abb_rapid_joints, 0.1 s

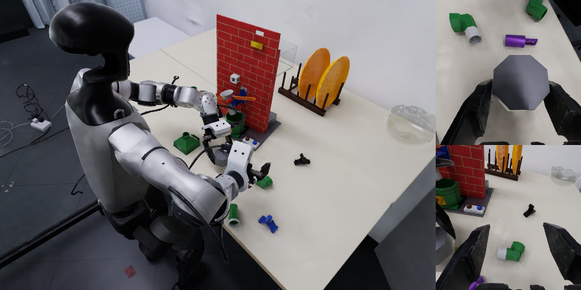R joints -19 -104 75 -28 61 -45 -28, 270 -222 121, 94 22 -26, 27 -95 15, 59. L joints -67 15 -56 14 -18 38 -56, 247 -110 51, -17 -67 -72, -97 25 0, 52. Camera -118 -534 683, 44 54 -72, 77 -64 0
T_ROB_R: MoveAbsJ [-18.5,-104.2,74.5,-28.1,60.5,-45.1,-28.2], vmax, fine, tool0;
T_ROB_R: g_MoveTo 59.4;
T_ROB_L: MoveAbsJ [-67.4,15.4,-56.2,14.3,-18.2,37.6,-55.6], vmax, fine, tool0;
T_ROB_L: g_MoveTo 51.8;

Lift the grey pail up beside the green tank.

T_ROB_R: MoveAbsJ [-18.8,-104.6,74.4,-28.2,63.5,-45.5,-23.6], vmax, fine, tool0;
T_ROB_R: g_MoveTo 59.9;
T_ROB_L: MoveAbsJ [-65.3,17.0,-54.4,12.3,-19.4,37.2,-55.2], vmax, fine, tool0;
T_ROB_L: g_MoveTo 11.2;
